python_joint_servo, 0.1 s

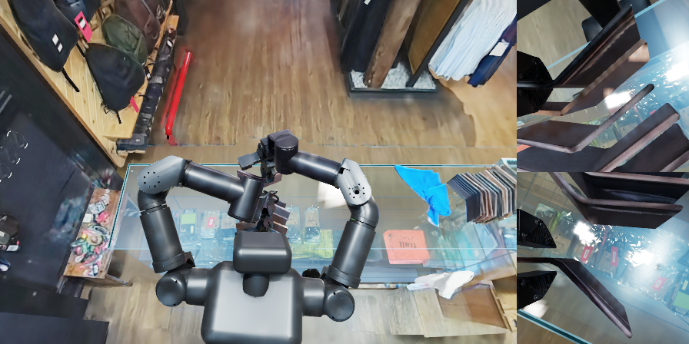R joints 62 -162 -71 -89 -34 34 74, 481 -4 85, -2 4 -100, 87 49 0, 27. L joints 55 158 85 -126 -87 -66 24, 255 -30 85, -8 -22 -97, 93 -36 0, 5. Camera -107 -5 1174, 49 3 -87, 9 -100 2
right.servo_j([1.089, -2.835, -1.235, -1.559, -0.593, 0.600, 1.293])
right.gripper.move(0.027)
left.servo_j([0.953, 2.766, 1.489, -2.201, -1.524, -1.148, 0.422])
left.gripper.move(0.005)

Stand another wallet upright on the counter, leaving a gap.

right.servo_j([1.075, -2.835, -1.242, -1.554, -0.594, 0.597, 1.310])
right.gripper.move(0.028)
left.servo_j([0.924, 2.760, 1.513, -2.192, -1.520, -1.162, 0.464])
left.gripper.move(0.000)
